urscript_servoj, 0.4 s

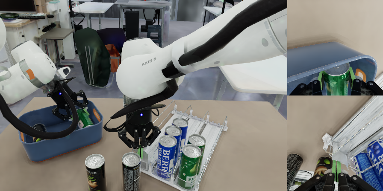R joints 25 12 23 -115 4 116 36, 346 7 73, -20 -4 -98, 19 -98 0, 0. L joints -16 11 9 -124 -42 138 -4, 576 248 45, 10 -44 -89, 45 -78 44, 53. Camera -153 9 562, 87 -1 -49, 0 -100 3
servoj([0.4329, 0.2025, 0.4084, -2.0049, 0.0628, 2.0183, 0.6229]) # right
rq_move(254) # right
servoj([-0.2842, 0.1981, 0.1504, -2.1653, -0.7371, 2.4140, -0.0714]) # left
rq_move(94) # left

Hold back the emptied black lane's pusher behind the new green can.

servoj([0.4270, 0.2115, 0.4023, -1.9954, 0.0582, 2.0152, 0.6131]) # right
rq_move(255) # right
servoj([-0.2842, 0.1167, 0.1642, -2.1415, -0.6528, 2.3285, -0.1642]) # left
rq_move(179) # left
